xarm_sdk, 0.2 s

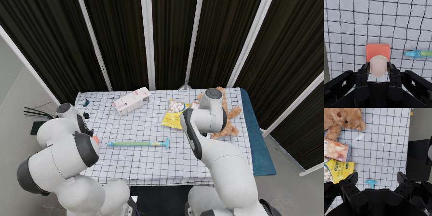R 364 -218 292, 0 0 -100, -100 -2 0, 84. L 393 466 137, 0 -1 -100, 2 -100 1, 36. Camera -103 -13 1211, 56 0 -83, 0 -100 0
right.set_servo_cartesian([363.6, -218.5, 292.4, -179.9, 0.1, -89.0])
right.set_gripper_position(837)
left.set_servo_cartesian([393.5, 465.6, 137.3, 179.7, 0.0, 1.0])
left.set_gripper_position(362)

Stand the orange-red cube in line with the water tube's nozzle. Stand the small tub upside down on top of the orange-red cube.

right.set_servo_cartesian([363.6, -218.7, 292.3, -180.0, 0.1, -89.0])
right.set_gripper_position(836)
left.set_servo_cartesian([394.4, 467.5, 128.5, 179.9, 0.0, 0.7])
left.set_gripper_position(3)
